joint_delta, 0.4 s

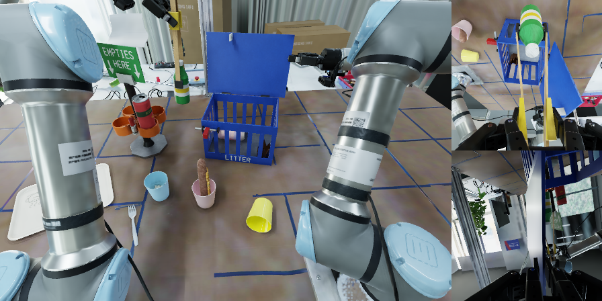R joints 61 -51 62 -8 -21 8, 675 -305 331, 15 99 2, -97 14 20, 13. L joints -88 -125 -33 -126 48 286, 664 90 465, -16 -68 -72, 98 -17 -6, 43. Camera -144 -25 651, 73 -3 -68, -6 -100 -2

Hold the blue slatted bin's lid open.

R500500500500500500499 L606517468415524643460
